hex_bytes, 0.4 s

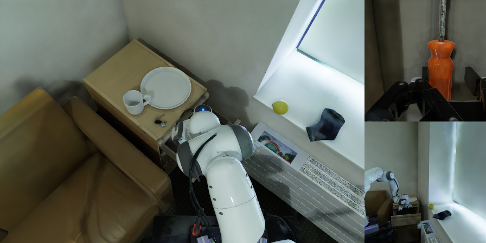R 89 1298 536, 0 100 0, -76 0 65, 52. Camera 1330, 0 89 45, 100 0 0

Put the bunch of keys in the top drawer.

80B8066017FF8008163C0
